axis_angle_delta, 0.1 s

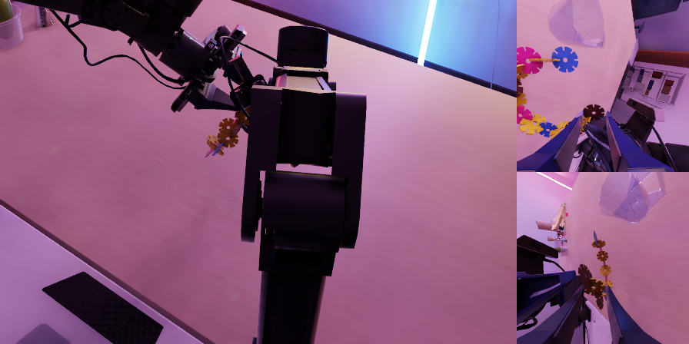R 321 -14 161, 35 72 -60, -3 -64 -77, 31. L 341 0 173, 37 -70 -61, 34 -51 79, 31. Camera -268 -476 707, 60 45 -66, 60 -80 0

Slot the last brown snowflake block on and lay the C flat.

right position: 0.6 0.1 0.9; rotation: 0.42 -0.86 -0.28 2.2; gripper: 0.0
left position: -1.4 0.0 -1.3; rotation: 0.23 0.91 -0.35 4.3; gripper: 0.1
